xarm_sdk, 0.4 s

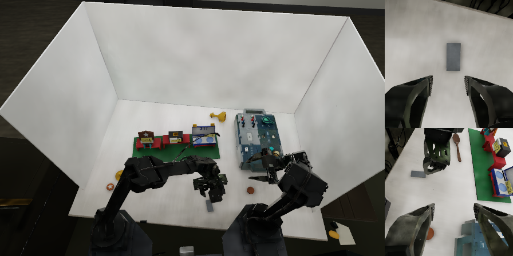R 207 -286 183, 13 76 -64, 97 2 22, 63. L 146 -116 67, -25 -5 -97, -11 99 -3, 46. Camera -167 -8 1059, 57 -4 -82, -6 -100 1
right.set_servo_cartesian([207.4, -285.9, 183.2, 160.6, -47.5, 105.6])
right.set_gripper_position(802)
left.set_servo_cartesian([146.4, -115.8, 67.3, -178.4, -14.6, -174.1])
left.set_gripper_position(592)

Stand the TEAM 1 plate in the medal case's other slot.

right.set_servo_cartesian([207.4, -285.9, 183.2, 160.5, -47.5, 105.7])
right.set_gripper_position(811)
left.set_servo_cartesian([141.4, -108.5, 56.2, -180.2, -14.8, -173.8])
left.set_gripper_position(593)
